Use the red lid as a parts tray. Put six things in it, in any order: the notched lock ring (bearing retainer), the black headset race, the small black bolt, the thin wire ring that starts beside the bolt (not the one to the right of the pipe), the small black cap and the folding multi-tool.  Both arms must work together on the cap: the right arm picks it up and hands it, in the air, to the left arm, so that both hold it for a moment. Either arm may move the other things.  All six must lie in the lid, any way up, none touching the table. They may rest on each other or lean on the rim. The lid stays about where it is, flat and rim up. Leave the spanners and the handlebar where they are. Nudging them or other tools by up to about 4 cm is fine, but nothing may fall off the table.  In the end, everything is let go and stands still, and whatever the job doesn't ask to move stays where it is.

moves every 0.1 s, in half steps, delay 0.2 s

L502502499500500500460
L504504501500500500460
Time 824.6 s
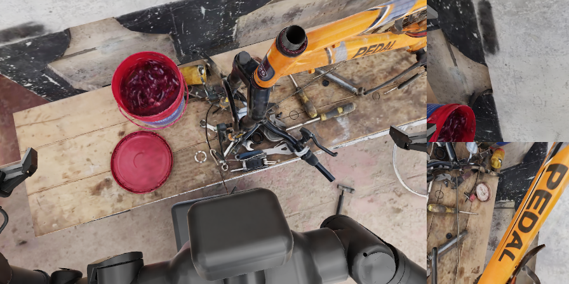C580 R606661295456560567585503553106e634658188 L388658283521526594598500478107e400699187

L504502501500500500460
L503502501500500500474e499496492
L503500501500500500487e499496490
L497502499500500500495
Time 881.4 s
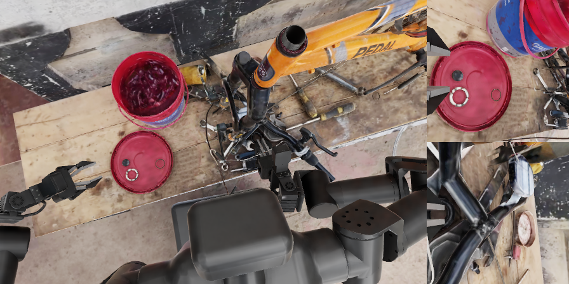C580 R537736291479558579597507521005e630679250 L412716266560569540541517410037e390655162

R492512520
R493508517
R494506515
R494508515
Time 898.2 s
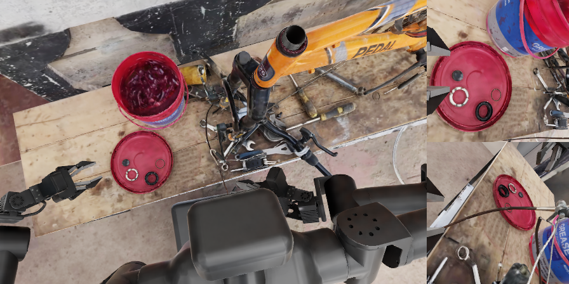C580 R515725252420556522548538579031e639660242 L412716266560569540541517410037e390655162

R552508567498524480500e508468480
R564502572497528478500e509462476
R569494574497530478500e511458469
R575490568495530478500e510458465
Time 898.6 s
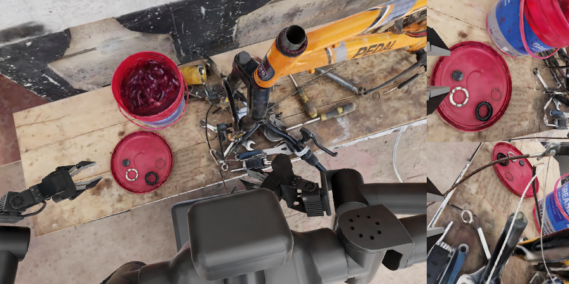C580 R523727261430565529562535570031e640656239 L412716266560569540541517410037e390655162

R575482561496530480500e508460460
R574476551494530481500e505462458
R566472541494528483500e503468459
R561470532496526487500e501472460
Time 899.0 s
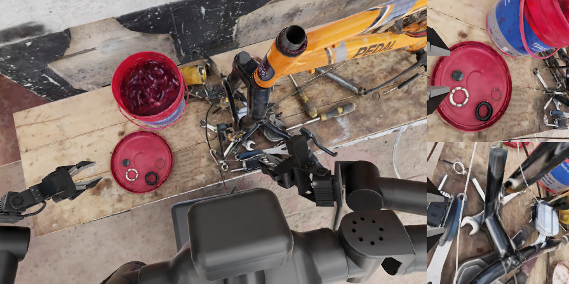C580 R540726275451578539583528549031e642647231 L412716266560569540541517410037e390655162

R551472521496522489500e499476460
R543476515497516491500e500482468
R528480510498512494500e498486475
R520488508499508496500e499492485
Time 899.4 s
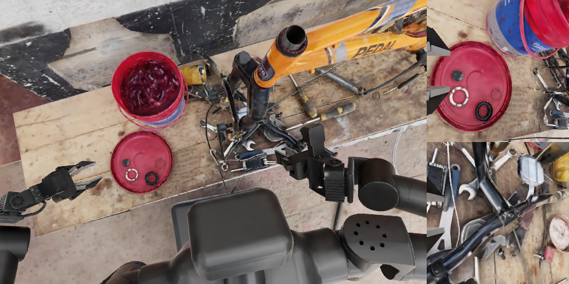C580 R551720280465584542592522532031e642641223 L412716266560569540541517410037e390655162

R507494502e500498494
R503498503
hold
hold
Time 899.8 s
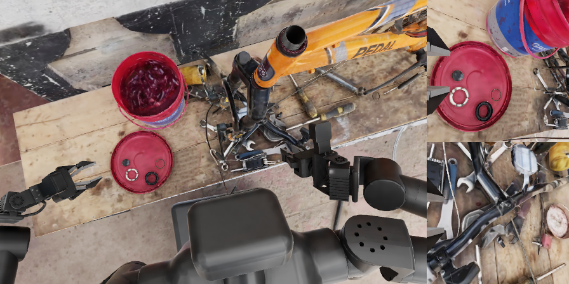C580 R554718281469585543594521528031e642640220 L412716266560569540541517410037e390655162

hold
R500500506500502500500e500504506
R497498524499510504500e502512518
R493498549499522509500e501524535
R492500566496530512500e499534553
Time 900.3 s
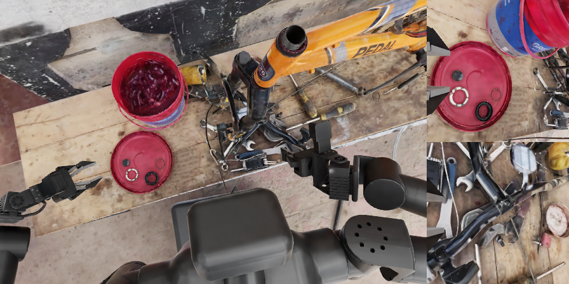C580 R554718281469585543594521527031e642640221 L412716266560569540541517410037e390655162

R492504577492536513500e495540567
R497510585489544510500e489542582
R499518585484548508500e482542592
R500526578478548503500e473538597
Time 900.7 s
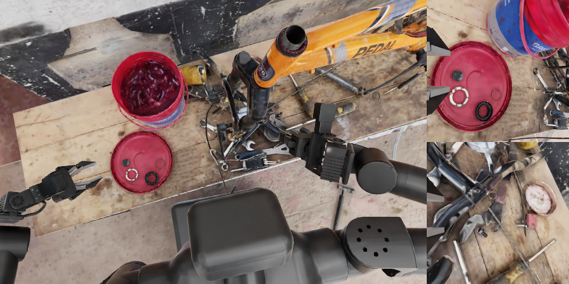C580 R554718294473584546596528505031e642646230 L412716266560569540541517410037e390655162

R503532566474548498500e463530599
R503534554473546494500e457520599
R505532540473544490500e452510592
R505524528474540485500e450504584
